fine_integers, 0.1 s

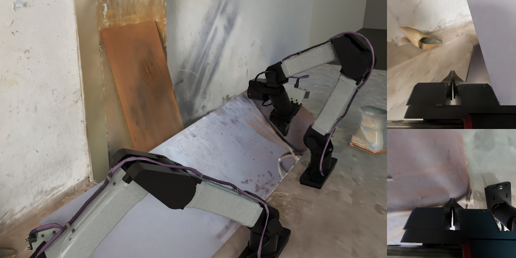R 153 -324 80, -12 -60 -79, -97 25 -5, 0. L 341 556 36, 87 -46 -16, -47 -88 -1, 0. Camera -260 922 631, 50 -78 -39, -84 -54 -1
15303,-32450,8025,15612,-20606,5954,0,34057,55608,3599,21143,-5429,18079,0

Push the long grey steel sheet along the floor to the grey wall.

14935,-31198,6436,15906,-20610,5074,0,34292,56051,4081,21176,-5689,18269,0
